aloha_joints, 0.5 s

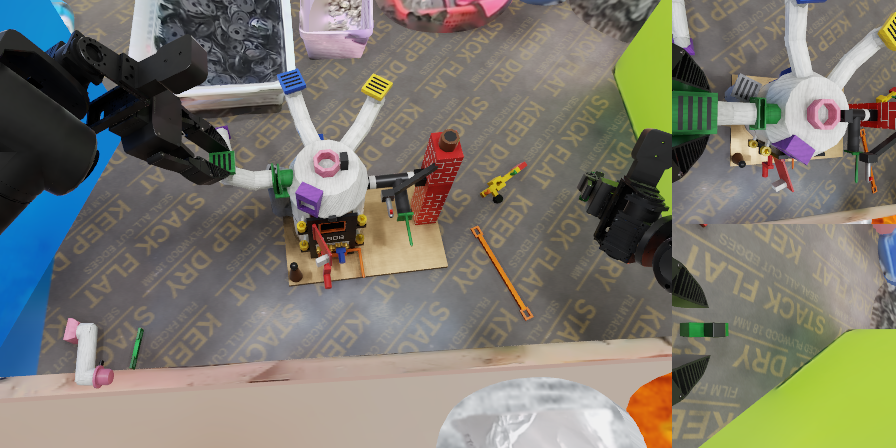R joints -38 -63 35 -92 -99 35 -49, 589 -474 91, 67 -29 -68, -38 -93 2, 39. L joints -91 49 -71 -95 26 53 -78, 531 169 256, 7 -50 -86, -99 -13 0, 36. Camera 146 3 873, 42 0 -91, 0 -100 0
[-1.587, 0.861, -1.231, -1.653, 0.447, 0.921, -1.362, 0.38, -0.657, -1.101, 0.609, -1.607, -1.729, 0.615, -0.848, 0.41]

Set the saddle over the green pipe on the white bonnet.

[-1.581, 0.847, -1.227, -1.648, 0.454, 0.931, -1.354, 0.00, -0.657, -1.101, 0.608, -1.607, -1.729, 0.615, -0.848, 0.42]
